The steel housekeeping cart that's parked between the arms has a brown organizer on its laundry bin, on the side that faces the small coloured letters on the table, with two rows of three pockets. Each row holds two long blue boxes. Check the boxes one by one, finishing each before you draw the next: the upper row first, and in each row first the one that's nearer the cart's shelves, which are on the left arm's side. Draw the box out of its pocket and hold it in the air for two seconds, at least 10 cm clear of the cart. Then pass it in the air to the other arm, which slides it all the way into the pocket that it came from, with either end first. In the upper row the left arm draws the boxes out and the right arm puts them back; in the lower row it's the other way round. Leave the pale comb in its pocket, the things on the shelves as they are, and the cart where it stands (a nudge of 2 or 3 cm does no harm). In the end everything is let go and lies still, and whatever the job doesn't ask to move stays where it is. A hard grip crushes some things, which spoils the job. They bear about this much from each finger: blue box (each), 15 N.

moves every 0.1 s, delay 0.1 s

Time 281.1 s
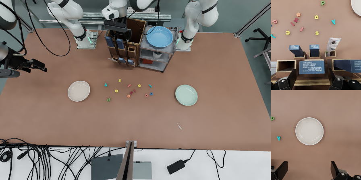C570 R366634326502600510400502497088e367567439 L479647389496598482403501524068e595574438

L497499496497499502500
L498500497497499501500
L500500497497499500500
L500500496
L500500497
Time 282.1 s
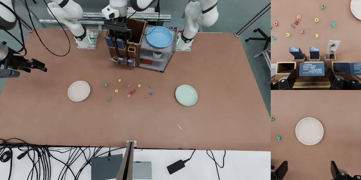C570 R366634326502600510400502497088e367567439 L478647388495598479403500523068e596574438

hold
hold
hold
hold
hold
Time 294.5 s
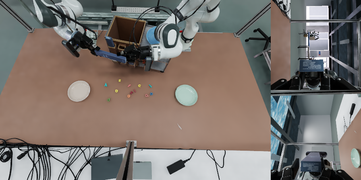C570 R453624351581495442505600498048e362565482 L477625346401500485500400499033e613570431

R504504497
R503504498
R501503499
hold
hold
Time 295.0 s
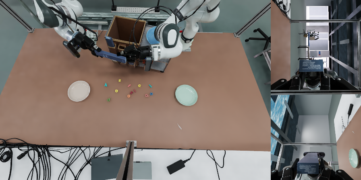C570 R455625351581497442503600499047e362565481 L477625346401500485500400499033e613570431

hold
hold
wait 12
R499499501500500500485
R499499501500500500485
R499499501500500500485
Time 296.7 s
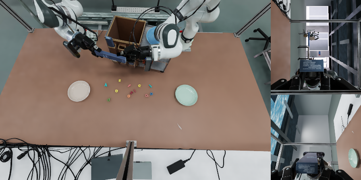C570 R455626350581497442503600499041e363565481 L477625346401500485500400499033e613570431

hold
hold
hold
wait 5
L501500500499500500523
L501500500499500500523
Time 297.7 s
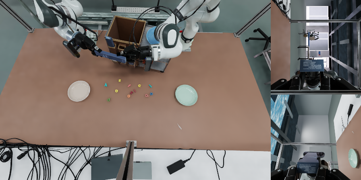C570 R455625351581497442503600499033e362565481 L477625346401500485500400499033e613570431

L501500500499500500523
L501500500499500500510
hold
hold
hold
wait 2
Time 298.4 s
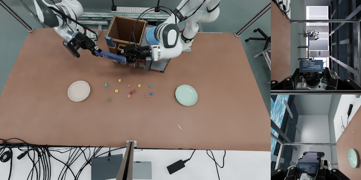C570 R454625351581497442503600499033e362565481 L477625346401500485500400500056e613570431

hold
hold
L507500501
L514500500
L528500500
L542499502
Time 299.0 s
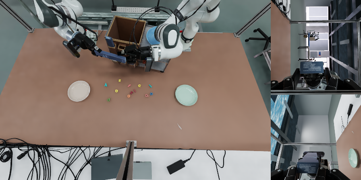C570 R454625351581497442503600499033e362565481 L478625344401500484500400500056e613570432

L548499505
R500498500500500502500 L548498509500503491500
R501497500501500504500 L544498512500505483500
R501494500502500510500 L541495513500506477500
R503490500503500515500 L540494511499505474500
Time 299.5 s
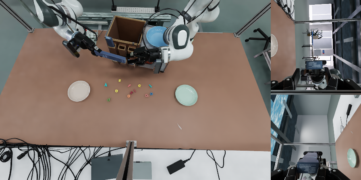C570 R454626351581500442500600500033e362565482 L491626343401507488492400502056e616567437

R506484501503501520500 L540495509499504473500
R510481502503501522500 L539496508499503472500
R513480503503500524500 L538495506499503472500
R515481503504500524500 L537494503498503473500
R517484502504500524500 L536492502498503474500
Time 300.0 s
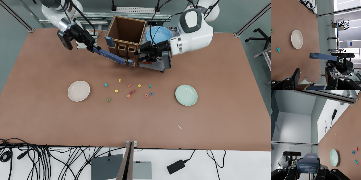C570 R453622352578525442473596505033e360567487 L505625345409541495458409508056e618564448

R518488501504500521500 L536491503499503474500
R517493501503500516500 L527493504500502482500
R517496502503500517500 L527491505501503482500
R517496503504500521500 L530492506500503479500
R517495505505500524500 L535490506500504475500
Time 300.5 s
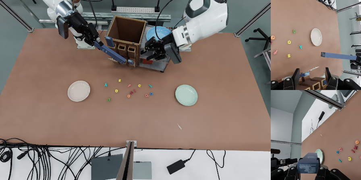C570 R457615354568547443449585509033e360567489 L515623345424565496435425514056e619564452

R517494508506500526500 L537485505500504474500
R516494509506500526500 L536484505500503475500
R515492509507501526500 L535484504500503476500
R517492511507500526500 L527488504500502481500
R519491513507500526500 L519491503501501486500
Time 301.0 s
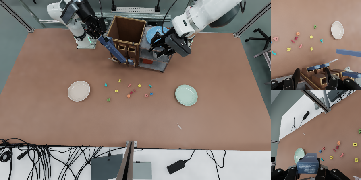C570 R463612359547569445424563514033e374570497 L527618346448585498416449521056e619564452

R521491516507500525500 L510496502501500491500
R523491519507500525500 L506500501502499495500
R523492524507500523500 L503502500502499497500
R523493527508500521500 L503503500503499497500
R520495532507499516500 L503502500503499497500
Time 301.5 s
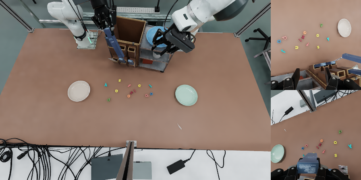C570 R469609368521583448408534518033e384572498 L530616346454589498413456523056e619564452

R518497535506499511500 L503502500503499497500
R512499524505498506500
R506503527505499503500
R502506530504499502500
R501506528504499501500
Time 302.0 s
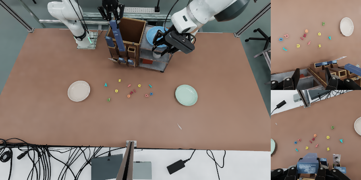C570 R474608380510587451404522519033e387574499 L531617346457590500412458521056e619564450

R498510529503498500500
R495513527503498500500
R493516525503499500500
R494515521504499499500
R496514518504499498500
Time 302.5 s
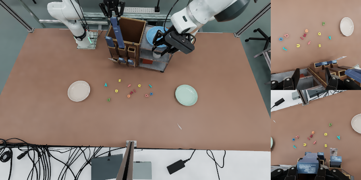C570 R474611388508586450404520519033e385576504 L531617346457590500412458521056e619564450

R498514516504498498500
R499513514505498498500
R501513513504498497500
R502510511504498497500
R504509511504497497500
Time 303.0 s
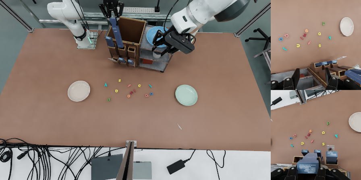C570 R472614392506587450404519520033e383578508 L531617346457590500412458521056e619564450

R505509512504497497500
R506508511504497496500
R506507509504497496500
R506506508504497497500
R505505506504498497500
